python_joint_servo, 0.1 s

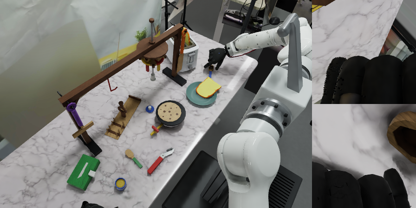R joints -51 -17 8 -61 -65 -18 -37, 406 -500 29, -7 16 -98, -91 -42 -1, 48, tips 3 -122 214, 22 -173 204, 12 -122 113, 25 -126 115, 25 -115 98. L joints 140 -41 -116 -100 67 14 0, 328 593 108, 24 12 -96, 81 51 27, 52, tips -27 135 196, -16 194 200, -9 130 109, -4 126 98, 9 126 85. Camera 41 551 1052, 36 -46 -81, -79 -61 0
right.servo_j([-0.894, -0.288, 0.139, -1.069, -1.131, -0.312, -0.654])
right.gripper.move(0.048)
right.move_thumb(0.003, -0.122, 0.214)
right.move_index(0.022, -0.173, 0.204)
right.move_middle(0.012, -0.122, 0.113)
right.move_ring(0.025, -0.126, 0.115)
right.move_little(0.025, -0.115, 0.098)
left.servo_j([2.441, -0.716, -2.018, -1.741, 1.174, 0.250, 0.008])
left.gripper.move(0.052)
left.move_thumb(-0.027, 0.135, 0.196)
left.move_index(-0.016, 0.194, 0.200)
left.move_middle(-0.009, 0.130, 0.109)
left.move_ring(-0.004, 0.126, 0.098)
left.move_little(0.009, 0.126, 0.085)

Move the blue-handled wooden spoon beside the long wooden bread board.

right.servo_j([-0.909, -0.327, 0.129, -1.014, -1.139, -0.296, -0.675])
right.gripper.move(0.038)
right.move_thumb(0.009, -0.128, 0.212)
right.move_index(0.026, -0.166, 0.200)
left.servo_j([2.462, -0.689, -1.976, -1.709, 1.272, 0.255, 0.117])
left.gripper.move(0.059)
left.move_thumb(-0.029, 0.133, 0.196)
left.move_index(-0.019, 0.197, 0.201)
